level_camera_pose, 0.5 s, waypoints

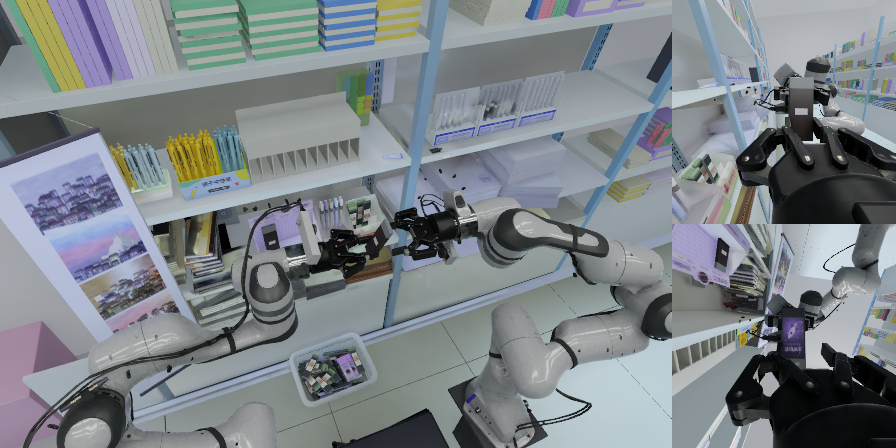R 127 729 679, -96 5 -27, 27 12 -95, 71. L 88 761 687, 96 0 27, 27 12 -96, 44. Camera 1011, 0 70 71, 100 0 0
R532682420404505473527512405071 L522690422596500527527512404044

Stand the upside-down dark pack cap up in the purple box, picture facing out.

R530681421404505474526514405072 L522691422596501528527513405003
